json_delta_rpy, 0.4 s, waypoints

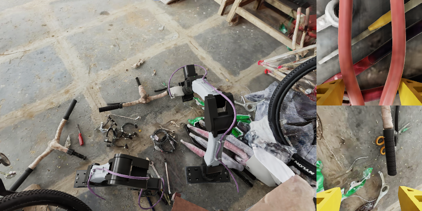R 443 -187 238, 36 14 -92, 90 20 38, 58. L -27 32 26, 1 -17 -98, -100 -7 0, 55. Camera -130 -30 1123, 49 -1 -87, -3 -100 -1

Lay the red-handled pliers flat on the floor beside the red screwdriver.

{"right": {"position": {"x": 0.4, "y": 0.5, "z": 0.4}, "grip": 0.63}, "left": {"position": {"x": 21.3, "y": 10.0, "z": 68.7}, "rotation": {"roll": 1.4, "pitch": 0.5, "yaw": 0.1}, "grip": 0.15}}
